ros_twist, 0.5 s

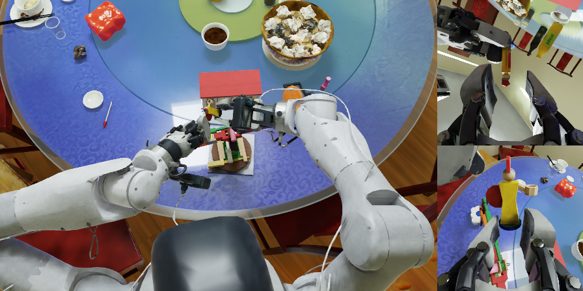R 446 -11 355, 19 95 -26, 94 -10 32, 26. L 399 33 388, 74 -50 -45, 25 82 -51, 37. Camera 58 -22 1139, 36 1 -93, 1 -100 -1

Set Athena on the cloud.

right_twist: {linear: {x: 0.008, y: 0.012, z: 0.000}, angular: {x: 0.08, y: 0.05, z: -0.10}}
right_gripper: {position: 0.000}
left_twist: {linear: {x: 0.021, y: 0.009, z: 0.019}, angular: {x: 0.05, y: -0.13, z: 0.00}}
left_gripper: {position: 0.036}
